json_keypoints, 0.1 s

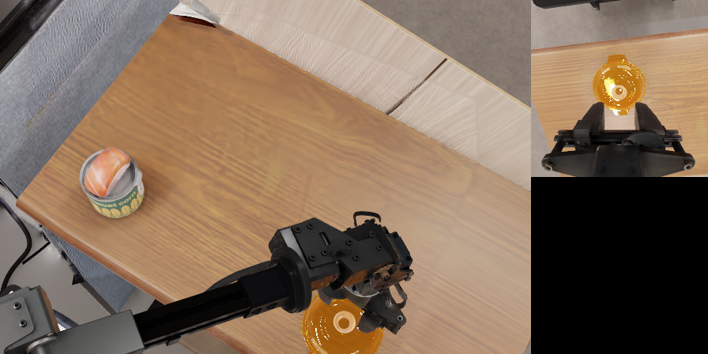R 259 -141 124, -2 -2 -100, 6 100 -2, 33. Camera 65 -177 845, 33 23 -92, 58 -81 0
{"arm": {"points": [260.8, -138.8, 243.7, 257.1, -167.1, 124.2, 260.1, -114.5, 123.2]}}

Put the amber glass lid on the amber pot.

{"arm": {"points": [259.8, -140.5, 250.0, 256.3, -169.2, 130.4, 260.3, -115.5, 129.6]}}
